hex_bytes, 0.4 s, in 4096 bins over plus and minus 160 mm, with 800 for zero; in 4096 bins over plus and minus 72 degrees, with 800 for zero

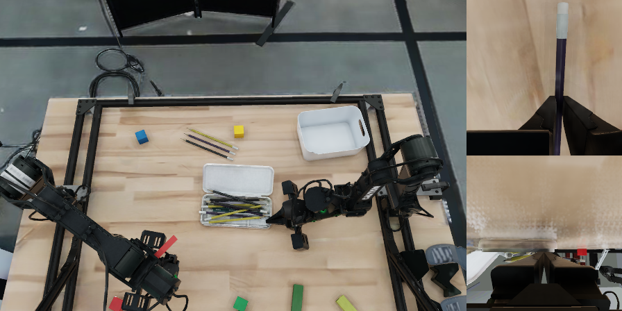R 99 1013 268, -87 49 -10, 11 0 -99, 0. L -219 985 122, 0 100 0, -17 0 -99, 5. Camera 1035, 0 91 42, 100 1 0

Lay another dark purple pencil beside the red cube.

800800800800800800FFF6308388AC80C7F7804FFF
